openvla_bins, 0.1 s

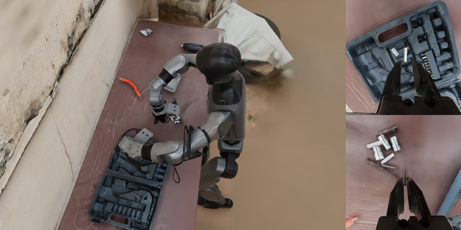R -45 27 1293, 17 55 81, -12 83 -54, 4. L -130 162 1158, 21 31 93, 78 52 -35, 18. Camera 1119, 1 -56 -83

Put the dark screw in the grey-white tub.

127 127 126 128 128 128 0 128 128 128 128 128 128 53
